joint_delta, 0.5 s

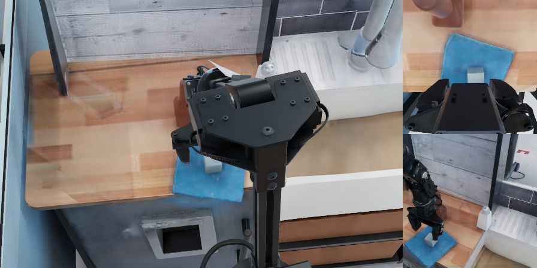R joints 11 11 42 4 40 5, 239 48 53, -3 0 -100, 4 -100 -1, 55. Camera -187 85 856, 49 -3 -87, -6 -100 0

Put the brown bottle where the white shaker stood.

R523514262481708531501
